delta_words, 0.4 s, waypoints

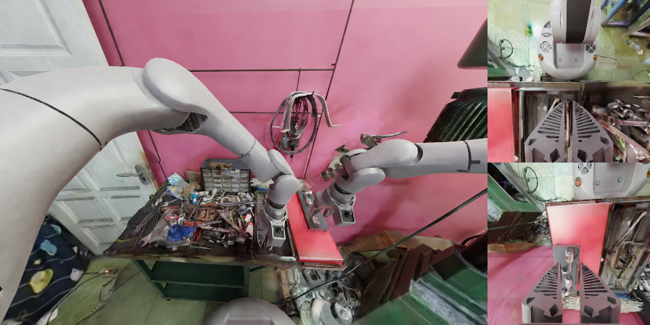R 335 510 412, 8 94 33, -99 5 10, 45. L 82 579 323, -10 99 1, -99 -10 2, 16. Base. Camera 649, 0 50 86, 100 0 0

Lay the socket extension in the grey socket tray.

R away 1 tipaway 0 open 1 L down 16 tipaway 0 close 16 B500500500
